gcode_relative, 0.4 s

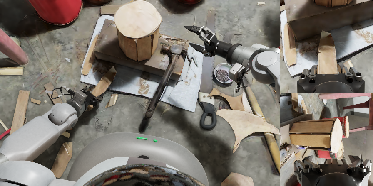R 575 -54 378, 38 82 -42, 18 38 91, 95. L 377 272 62, 59 -18 -79, -35 -93 -6, 49. Camera 118 19 1265, 23 5 -97, 22 -98 0

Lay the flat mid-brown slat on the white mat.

T1 G91 G1 X0.0 Y0.0 Z0.0 A0.0 B0.0 C0.0 S96.2
T2 G91 G1 X13.0 Y-38.4 Z-1.4 A0.2 B-0.2 C-16.2 S6.0
